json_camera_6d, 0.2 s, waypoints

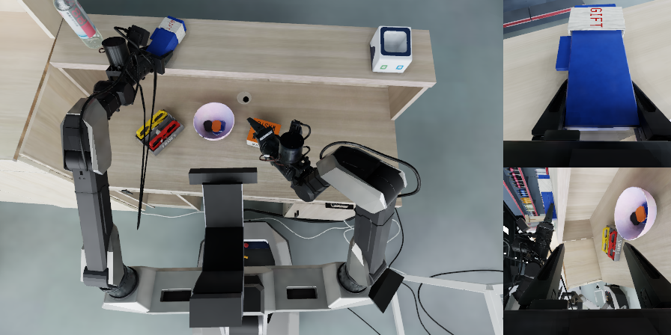R 8 -112 817, -54 -65 54, 24 49 84, 67. L -280 -364 872, 38 -69 62, 91 39 -12, 55. Camera 1002, -1 -30 -95
{"right": {"position": [0.008, -0.112, 0.817], "rotation": [0.810, -0.577, 0.105, 0.240, 0.490, 0.838], "gripper": 0.067}, "left": {"position": [-0.280, -0.364, 0.872], "rotation": [0.154, -0.611, -0.777, 0.913, 0.388, -0.125], "gripper": 0.055}}

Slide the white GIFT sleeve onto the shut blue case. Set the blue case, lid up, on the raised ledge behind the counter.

{"right": {"position": [0.008, -0.112, 0.817], "rotation": [0.810, -0.577, 0.105, 0.240, 0.490, 0.838], "gripper": 0.068}, "left": {"position": [-0.280, -0.363, 0.872], "rotation": [0.154, -0.611, -0.777, 0.913, 0.388, -0.125], "gripper": 0.080}}
